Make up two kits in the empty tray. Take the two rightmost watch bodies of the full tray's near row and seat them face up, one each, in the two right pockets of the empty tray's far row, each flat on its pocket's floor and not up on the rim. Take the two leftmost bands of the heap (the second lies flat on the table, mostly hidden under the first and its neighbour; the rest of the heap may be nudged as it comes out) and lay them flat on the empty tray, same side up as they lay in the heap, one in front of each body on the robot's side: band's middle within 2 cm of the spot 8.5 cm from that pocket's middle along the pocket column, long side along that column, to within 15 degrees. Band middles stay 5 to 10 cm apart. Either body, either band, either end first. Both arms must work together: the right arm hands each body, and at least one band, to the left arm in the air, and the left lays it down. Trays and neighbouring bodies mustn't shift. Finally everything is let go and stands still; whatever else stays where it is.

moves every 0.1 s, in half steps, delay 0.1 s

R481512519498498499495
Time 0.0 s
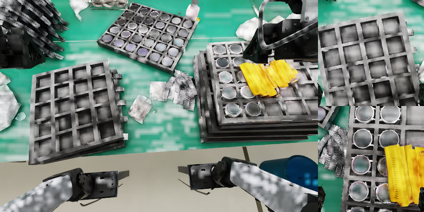C568 R562566312497588548600501505094 L427565305498588548600498507094

R460526538498496499495
R444536554497494501500
R460530547
R466526552500502500495
R461526554501502498495
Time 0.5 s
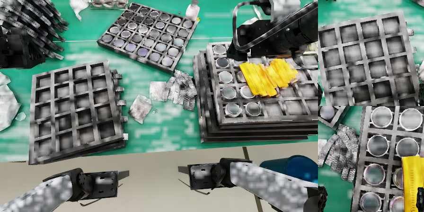C568 R554572319494589545600501510088 L427565305498588548600498507094

R447534563501498498500
R462528548
R463528549501500498495
R459528553501500498495
R445534562501498498500
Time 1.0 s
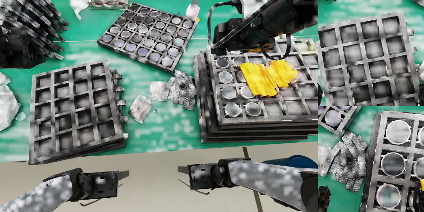C568 R545578327494590543599500514081 L427565305498588548600498507094

R458526550
R459518553503500499495
R457514556504500500495
R442520567504496500500
R456514554
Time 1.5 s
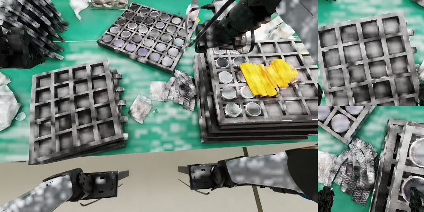C568 R535586336493592539598500517076 L427565305498588548600498507094

R457516552504498500495
R455516556506498501495
R443524565504496500500
R455520551
R460528547503496499495
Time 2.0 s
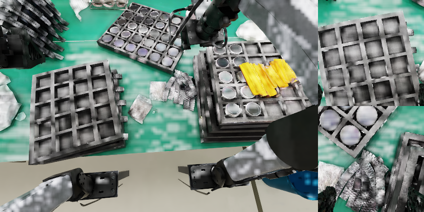C568 R526594345492593537598500522072 L427565305498588548600498507094

R460532547504496500495
R452542556504494500495
R458534546504496500500
R463540541503494499492
R464544542504494500493
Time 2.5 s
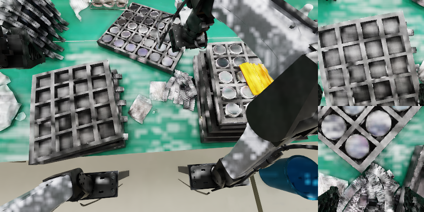C568 R520604352491593534597500525061 L427565305498588548600498507094

R462552546504492500500
R466546539503492499500
R470542532502492501495
R472532528502490501495
R472530528504490502500
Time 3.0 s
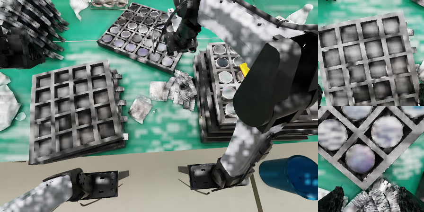C568 R517613356491594533596500527055 L427565305498588548600498507094

R472530524502490501500
R472524519502492501500
R473518517502492501500
R476514517504492502500
R476514517504492502500
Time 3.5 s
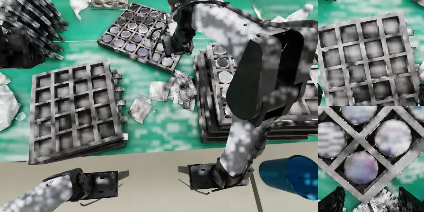C568 R515619359491594532596499529055 L427565305498588548600498507094

R477514517502492501500
R476518515502492501500
R478514511500492500500
R480506508501494503500
R483502507501494503500
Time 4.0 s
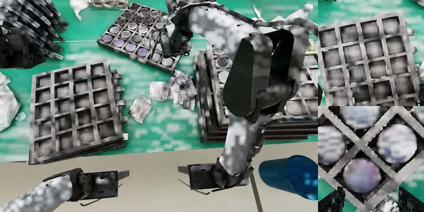C568 R514621360491594533595499530055 L427565305498588548600498507094

R483500507501494503500
R483500507501494503500
R483500507501494503500
R483500507501494503500
R483500507501494503500
R485502503
R487502500
R491502500
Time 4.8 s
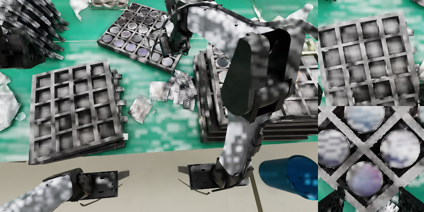C568 R513621361490594533595499532055 L427565305498588548600498507094

R496500500
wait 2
R495504502
R492510503496500498500
R490516502
R491520500492500498500
R497518494492502498500
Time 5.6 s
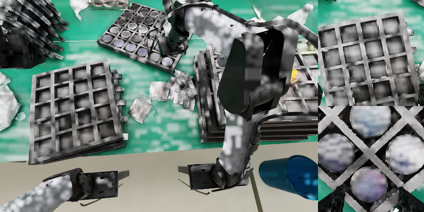C568 R511623362489594532594500533055 L427565305498588548600498507094

R501510494494502499500
R504506488495502497500
R504504488495502497500
R504504488494502499500
R504504488495502497500
R504504488495502497500
R504504488494502499500
R504504488494502499500
R504504488495502497500
R504504488495502497500
R506504489495502497500
R506504489494504499500
R506504489494504499500
R506504489495502497500
R506506489495502497500
R506506488495502497500
R506506488494504499500
R506506489494504499500
R506506488495502497500
R506506488495502497500
R506506488495502497500
R506506488494504499500
R506506488494504499500
R506506488495502497500
R506506488495502497500
R506506488495502497500
R506506488494504499500
R506506488494504499500
R506506489495502497500
R506506489495502497500
R506506489495502497500
R506506489495502497500
R506506489495502497500
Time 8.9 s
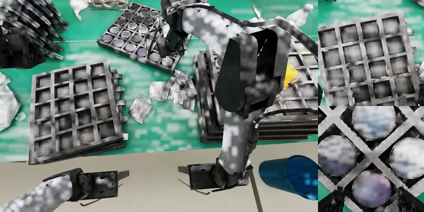C568 R510623362489594532594500533055 L427565305498588548600498507094

R505504491495502497500
R504504493
R502502496
hold
hold
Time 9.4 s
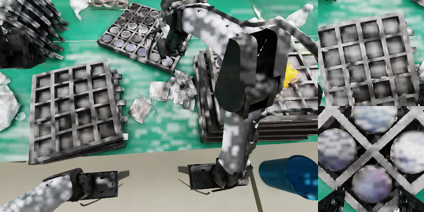C568 R511624361490595529594500534055 L427565305498588548600498507094

hold
R502500501
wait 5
R503510499498502499500
R503522499496502500500
R504530497494502499500
R504532497494500499500
R504528497495500497500
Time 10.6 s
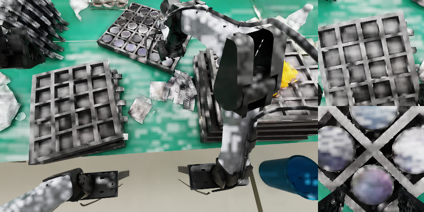C568 R511627360491596527595500533055 L427565305498588548600498507094

R504522497
R504522497496500498500
R504524497496500498500
R504524497
R504520497
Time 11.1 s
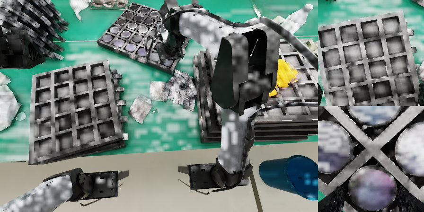C568 R511630360492597525595500533055 L427565305498588548600498507094

R503514499
R503512499
R503512499
R503512499
R503512499
R503512499
R503512499
R503510499
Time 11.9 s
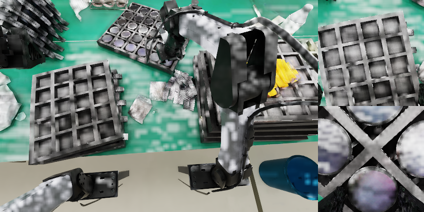C568 R511631360492597524595500532055 L427565305498588548600498507094

R503506499
hold
hold
hold
R500502500498500499495
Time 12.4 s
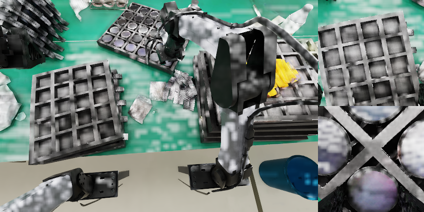C568 R511632360492597524595500532055 L427565305498588548600498507094

R500500500498500499495
R503500499498500499490
R500498500498500499490
R500496500500500500490
R500496500500500500495
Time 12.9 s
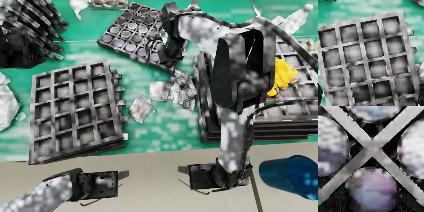C568 R511632360492597524595500532048 L427565305498588548600498507094

R500498500500500500495
R500496500500500500495
R500496500500500500505
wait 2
R499468502505500503500 L512506511503510499500
R495436504513500505500 L525512522503520499500
R493408505519500507500 L535518532505528498500
R493406505519500507500 L533512531506526497500
